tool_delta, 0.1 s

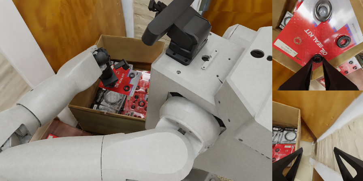R 85 767 907, -64 63 45, 27 -37 89, 89. L -118 810 512, 12 99 7, 48 1 -88, 28. Camera 979, 0 86 51, 100 0 0

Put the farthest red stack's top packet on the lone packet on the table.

R500500500500500500500 L481524491498498501472
